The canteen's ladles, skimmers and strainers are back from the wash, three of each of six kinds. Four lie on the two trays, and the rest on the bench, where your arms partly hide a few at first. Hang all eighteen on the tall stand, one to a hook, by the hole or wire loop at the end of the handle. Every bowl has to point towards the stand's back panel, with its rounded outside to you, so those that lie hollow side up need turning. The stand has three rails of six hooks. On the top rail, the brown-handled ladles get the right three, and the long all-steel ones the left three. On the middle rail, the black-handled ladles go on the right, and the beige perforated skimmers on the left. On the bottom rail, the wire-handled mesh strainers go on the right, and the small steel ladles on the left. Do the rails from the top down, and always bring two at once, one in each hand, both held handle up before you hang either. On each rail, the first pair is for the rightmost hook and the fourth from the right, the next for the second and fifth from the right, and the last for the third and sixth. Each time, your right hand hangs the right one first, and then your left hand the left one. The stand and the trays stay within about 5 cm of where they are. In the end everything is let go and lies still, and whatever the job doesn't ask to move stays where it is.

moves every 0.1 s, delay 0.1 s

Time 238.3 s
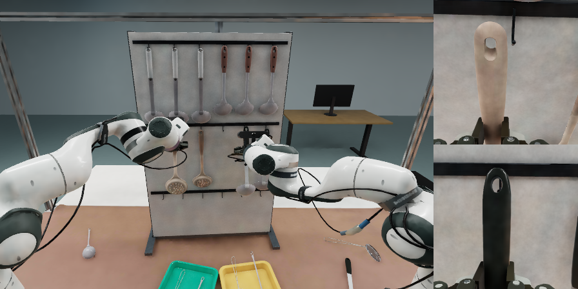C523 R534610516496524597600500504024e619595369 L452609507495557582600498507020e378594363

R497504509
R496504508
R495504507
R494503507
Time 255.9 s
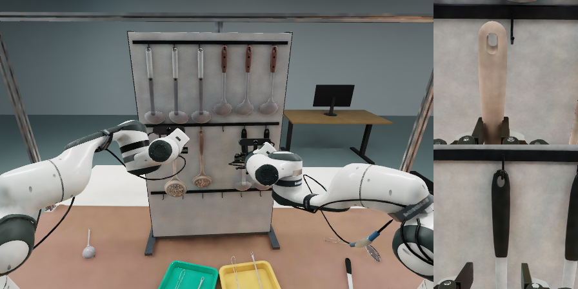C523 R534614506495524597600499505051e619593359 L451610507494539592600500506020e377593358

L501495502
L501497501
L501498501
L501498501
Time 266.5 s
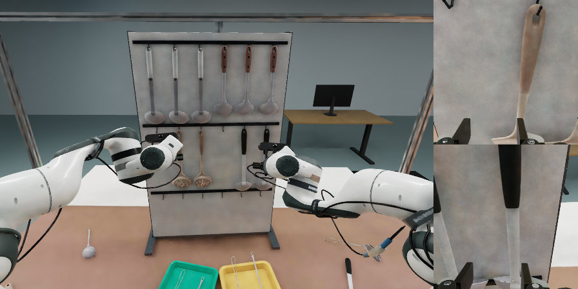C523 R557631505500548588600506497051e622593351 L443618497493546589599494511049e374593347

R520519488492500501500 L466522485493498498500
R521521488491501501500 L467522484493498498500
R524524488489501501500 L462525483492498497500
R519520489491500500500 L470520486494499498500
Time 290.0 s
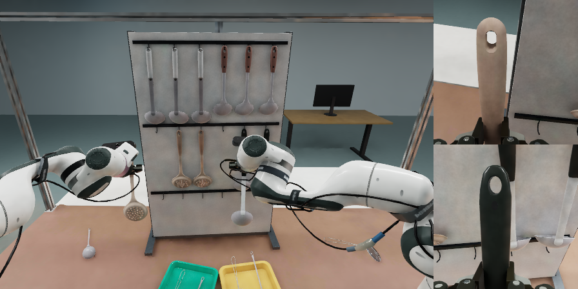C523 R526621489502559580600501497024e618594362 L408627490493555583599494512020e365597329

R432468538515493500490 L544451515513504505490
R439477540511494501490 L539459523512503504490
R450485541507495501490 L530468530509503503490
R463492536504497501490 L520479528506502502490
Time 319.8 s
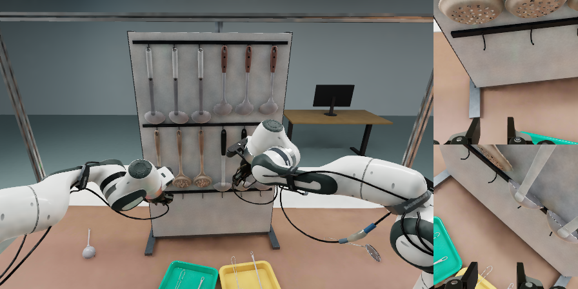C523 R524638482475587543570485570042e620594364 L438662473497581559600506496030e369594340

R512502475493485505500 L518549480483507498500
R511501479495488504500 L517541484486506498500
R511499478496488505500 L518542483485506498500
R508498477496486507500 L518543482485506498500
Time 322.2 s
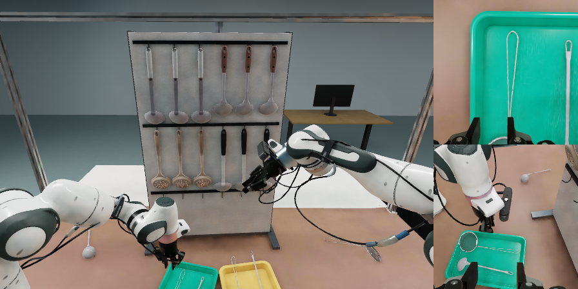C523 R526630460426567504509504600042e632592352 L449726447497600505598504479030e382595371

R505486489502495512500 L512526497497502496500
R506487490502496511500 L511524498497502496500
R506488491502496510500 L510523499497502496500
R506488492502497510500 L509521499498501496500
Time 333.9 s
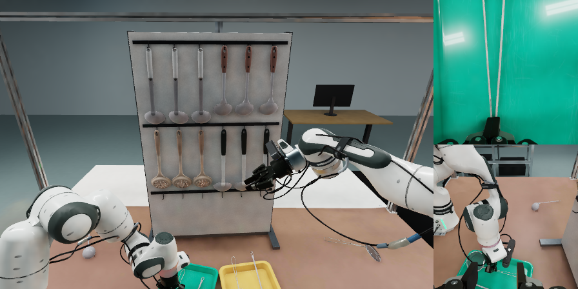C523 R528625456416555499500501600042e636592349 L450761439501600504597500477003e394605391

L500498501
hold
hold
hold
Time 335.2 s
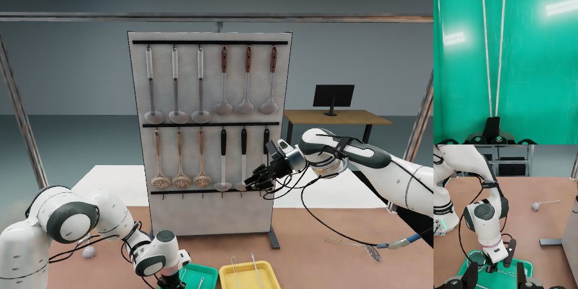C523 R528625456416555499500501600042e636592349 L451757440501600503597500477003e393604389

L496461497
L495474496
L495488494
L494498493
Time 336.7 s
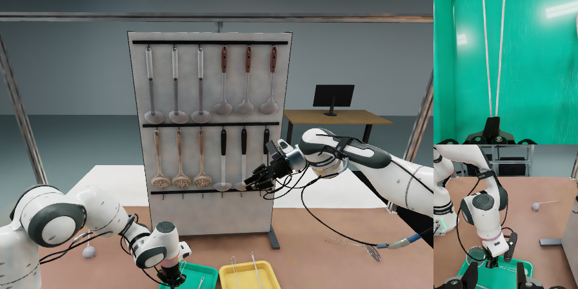C523 R528625456416555499500501600042e636592349 L452748441500600505597501477003e388600382

L497445489492506498497
L494455481487510495497
L492471476483513493497
L494486473481515491497
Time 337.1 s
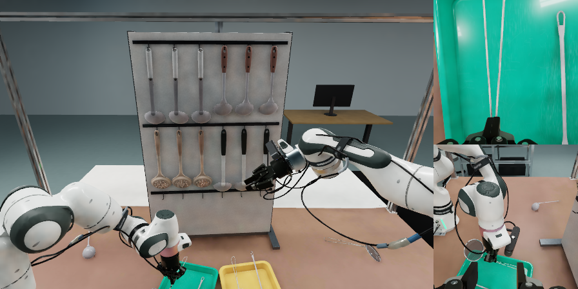C523 R528625456416555499500501600042e636592349 L452736438503600494595495470003e385597376

L498495473480516489497
L506496474481516486497
L512495475482515484497
L518493478484515481497
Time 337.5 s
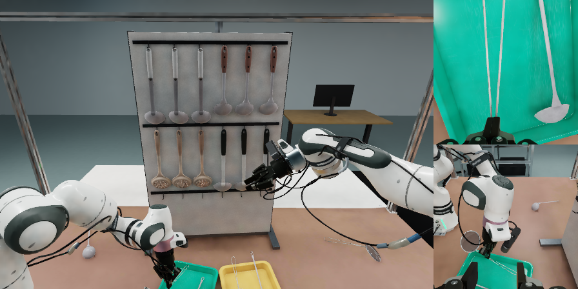C523 R528625456416555499500501600042e636592349 L450734430512596474588478458003e383596375

L521492480485514479497
L525490483487513477497
L527489485488513476497
L529486488490512475497
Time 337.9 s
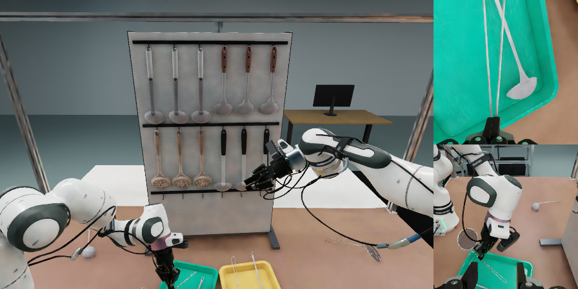C523 R528625456416555499500501600042e636592349 L456731424526588459575455451003e383597377

L531484490491511474497
L533481493493510473497
L533479496494509472497
L534477499496508472497
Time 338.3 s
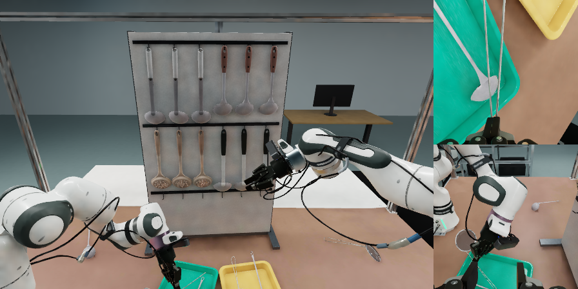C523 R528625456416555499500501600042e636592349 L463725421541576449555435447003e383597380

L533476501498507471497
L533475504500505471497
L533473506501505471497
L532472509503504471497
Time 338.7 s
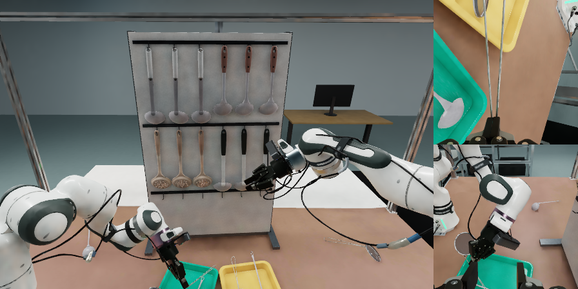C523 R528625456416555499500501600042e636592349 L472718421556562446531423444003e383598382

L532470511504503471497
L531470514505502471497
L530469515506501471497
L528468518507500471497
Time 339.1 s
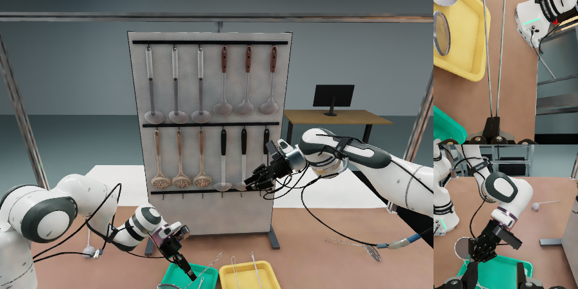C523 R528625456416555499500501600042e636592349 L480708423570548446507421439003e383599384

L527468520508499471497
L525467522509498472497
L524467523510497472497
L522466524511497473497
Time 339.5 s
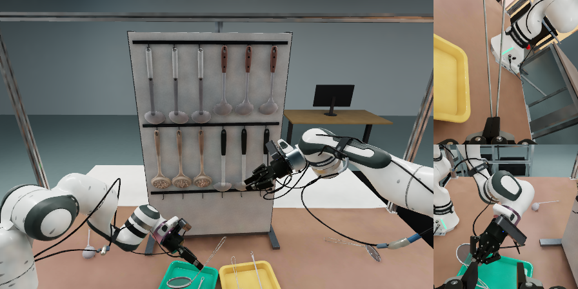C523 R528625456416555499500501600042e636592349 L487698428581532450487428432003e382599385

L521465526512496473497
L519465527512495474497
L517465528513494474497
L515465529513493475497
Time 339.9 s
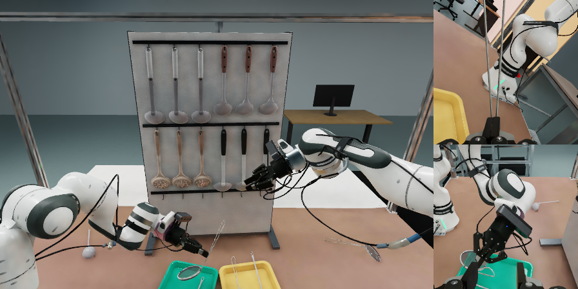C523 R528625456416555499500501600042e636592349 L492688435588517456473442423003e382600387

L514465530514492475497
L512465531515492476497
L510465531515491476497
L508465532516490477497
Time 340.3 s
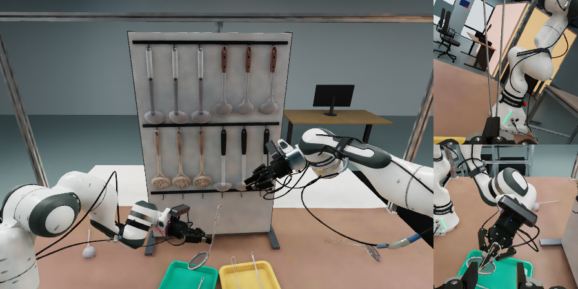C523 R528625456416555499500501600042e636592349 L495677442593502463467462414003e381600388

L507465532516490477497
L507464532516489477497
L508463532516489478497
L516461531516489478497
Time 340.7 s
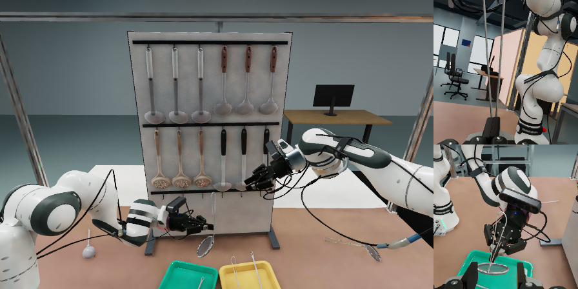C523 R528625456416555499500501600042e636592349 L497666450595487471469485406003e381601390

L523459529516489479497
L527468521511491483497
L527478514507494488497
L524487509503496493497
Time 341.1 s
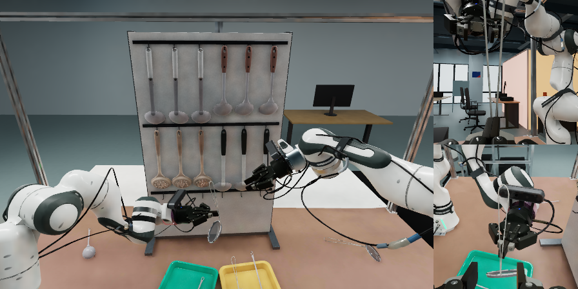C523 R528625456416555499500501600042e636592349 L503655455594475476475502403003e382602391

L520493508502496495497
L517495509501496496497
L516498509501496497497
L515499509500496498497
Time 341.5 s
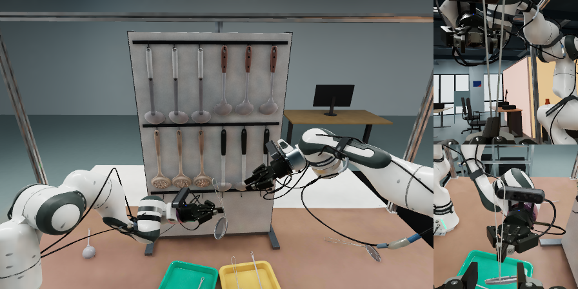C523 R528625456416555499500501600042e636592349 L507652454593471475476505403003e383603392

L516500509500496498497
L516500509500496499497
L514501509500496499497
L512502509500496499497
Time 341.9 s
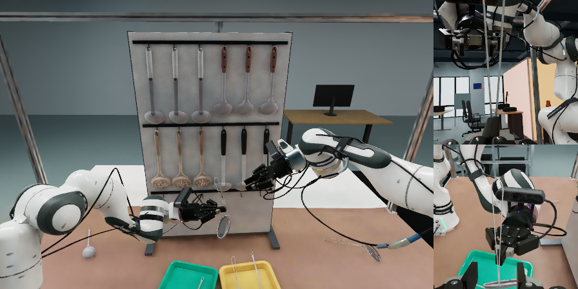C523 R528625456416555499500501600042e636592349 L509650454592471475476506403003e384603393

L509503510500496499497
L508504510500496499497
L507504510500496499497
L507504510499496499497
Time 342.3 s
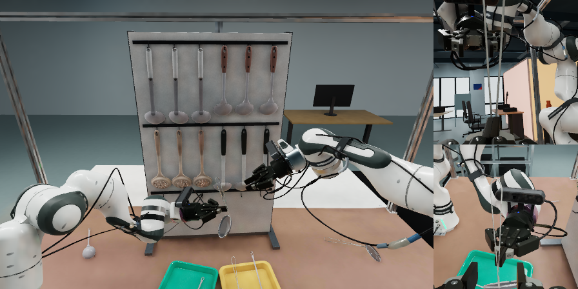C523 R528625456416555499500501600042e636592349 L510650454592470476477507403003e384603393

L506503507499497499497
L505502505
L502501502
hold
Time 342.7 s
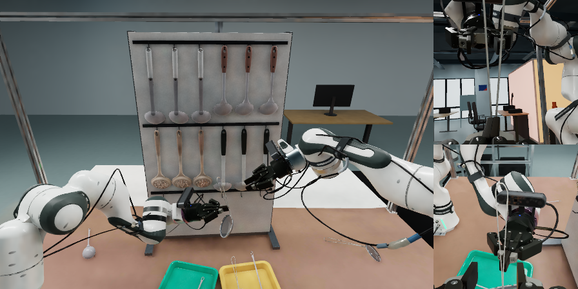C523 R528625456416555499500501600042e636592349 L512651456593469479479506402003e385604394

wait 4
R487507500
R474515500
R472516501
R464520505
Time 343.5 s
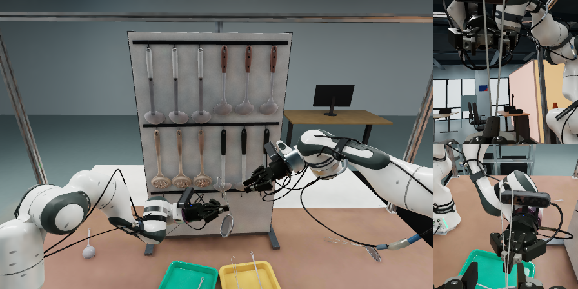C523 R525628454417556498499501600042e635592349 L512651456593469479480506402003e385604395

R460521509
R463518511500502503500
R464516511500502504500
R467513511500501504500
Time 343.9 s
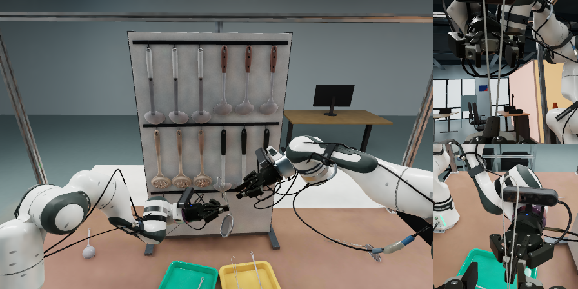C523 R517634454418557499499501600042e633592351 L512651456593469479480506402003e385604395

R470510510500501504500
R476506510501501504500
R478504511501501504500
R479502511502501504500
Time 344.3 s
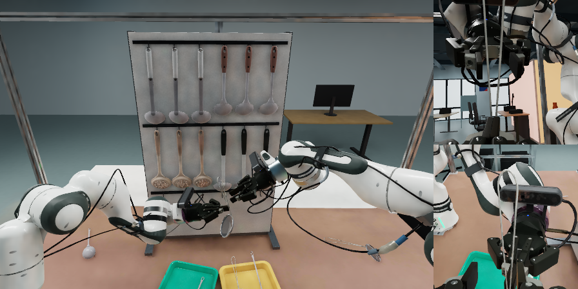C523 R513637454418557498499502600042e631592354 L512651456593469479480506402003e385604395

R479502511502500504500
R478503511502500504500
R477503511502500504500
R477504512502501504500
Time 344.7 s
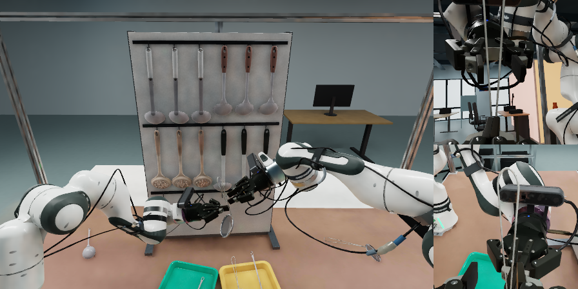C523 R511639453418557498499502600042e630592354 L512651456593469479480506402003e385604395

R478503512502501504500
R481501512501500504500
R483499512501500504500
R485497512501500504500
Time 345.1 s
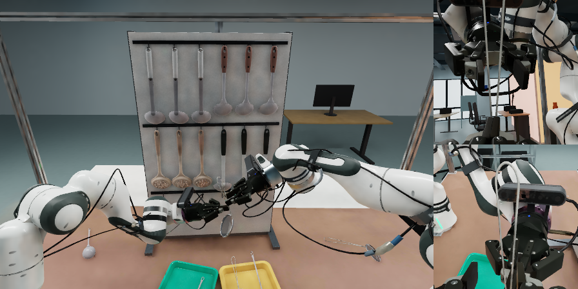C523 R509640453418557498500502600042e629592355 L512651456593469479480506402003e385604394

R485496512502500504500
R486496512502500504500
R486496512502500504500
R488498511501500503500
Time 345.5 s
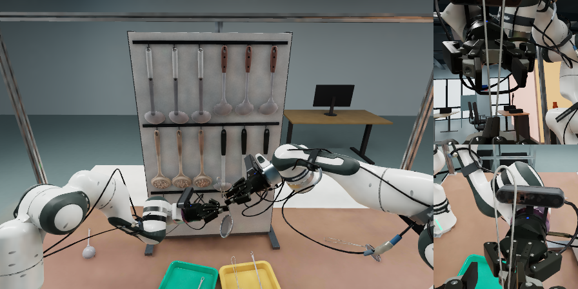C523 R507639454417555499499501600042e629592356 L511651456593469479480506402003e385604394

R491500508
R495500505
R498499502
R501498500
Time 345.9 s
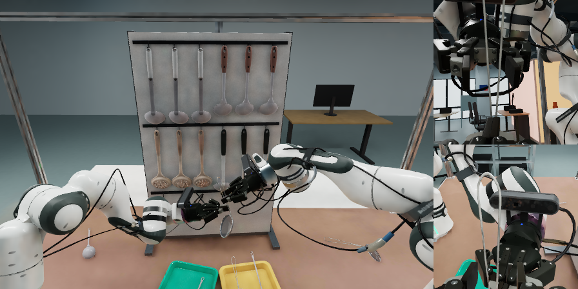C523 R504640457416554499499501600042e627593359 L511651456593469479480506402003e385604394

R503498498
R503498498
R503499497
R503499497
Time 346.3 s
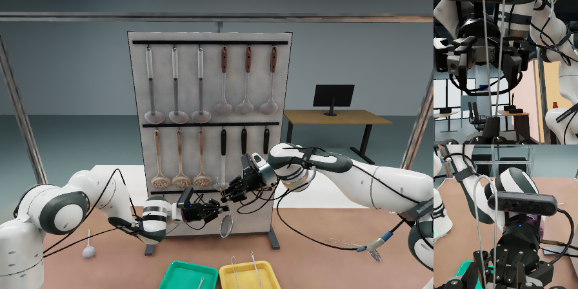C523 R504640457416554499499501600042e627593359 L511651456593469479480506402003e385604394

R503499497
R503499497
R503499497
R502500496
R502500496
R502501497
R502502497
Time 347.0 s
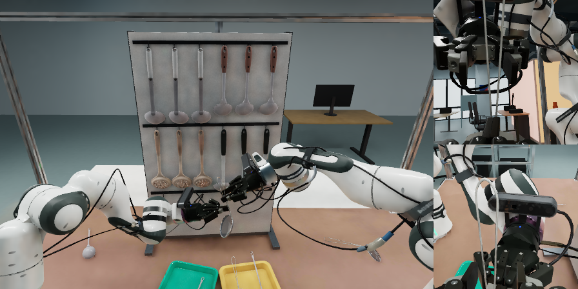C523 R505639457416554499499500600042e627592359 L511651456593469479480506402003e385604394

R502503498
R502502498
R501501499
hold
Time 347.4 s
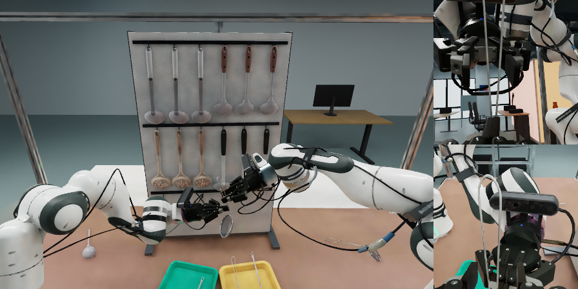C523 R505639456416554499499501600042e627592358 L511651456593469479480506402003e385604394

R500500500500500500460
R500500500500500500460
R500500500500500500460
R500500500500500500473
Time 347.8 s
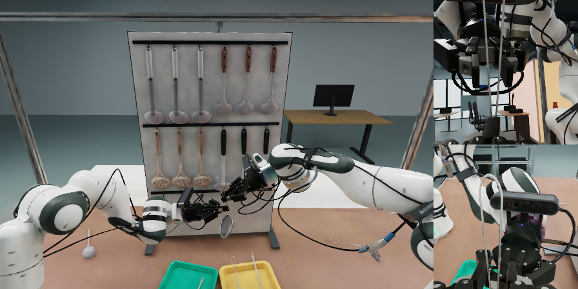C523 R505639456416554499499501600012e627592358 L511651456593469479480506402003e385604394

R500500501500501500488
R500500501500501500489
R500500501500501500489
R500500501500501500489
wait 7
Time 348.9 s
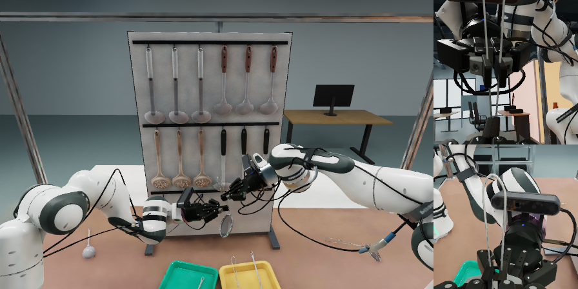C523 R505639456416554499499501600010e627592358 L511651456593469479480506402003e385604394

hold
hold
hold
L501500500501500500540
L501500500501500500540
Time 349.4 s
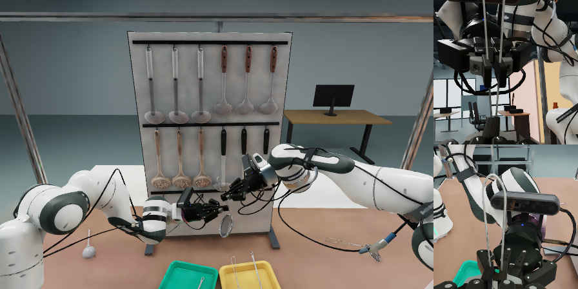C523 R505639456416554500500501600010e627592358 L511651456593469479480506402003e385604394

L501500500501500500539
L501500500501500501527
L501501500500500501514
hold
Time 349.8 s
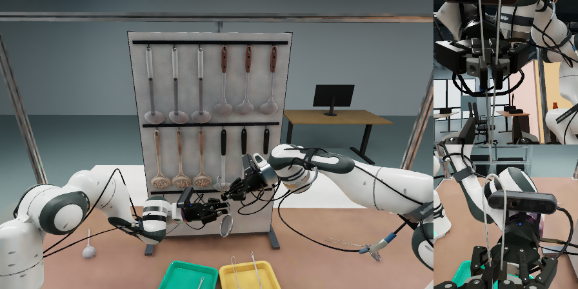C523 R505639457416554500501501600010e627592358 L512651456593469479480506402043e385604394

hold
L500502501
L500502501
L500502501
L500502501
L500502501
L500502501
L486506503
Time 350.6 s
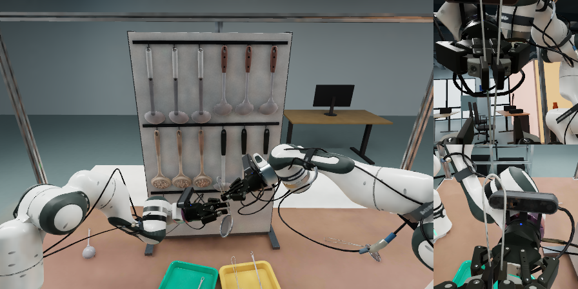C523 R505640456416554500500501600010e627592358 L512651456593469479480506402043e384604394

L472510506
L472509506
L462511506
L457511503499501500500
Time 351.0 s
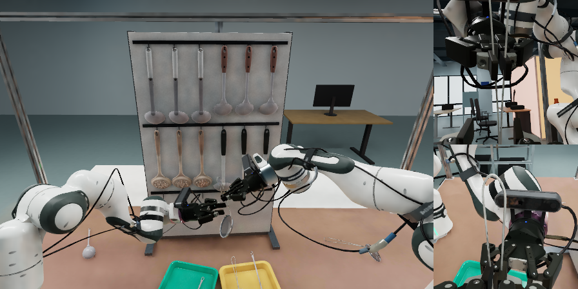C523 R505640456416554500500501600010e627592358 L506654459594472480481506402043e383604395

L465508500
R508511506498504494490 L466512499495498504495
R516523510495509489490 L467515497492496509495
R523535513493513484490 L474518494489494514495
